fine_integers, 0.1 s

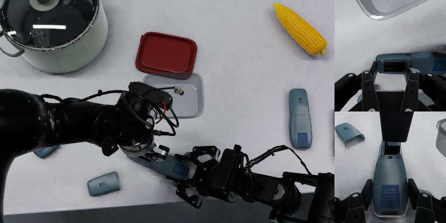R 283 0 19, 30 77 -57, 93 -36 0, 53. L 320 83 31, 0 0 -100, -37 -93 0, 52. Camera 147 11 877, 30 1 -95, 2 -100 -1
28291,37,1914,-19740,-13565,-10374,5267,31958,8325,3083,-30842,5899,65,5165

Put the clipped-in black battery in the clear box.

28290,39,1913,-19740,-13565,-10373,1248,32114,8323,3268,-30851,5833,10,5156
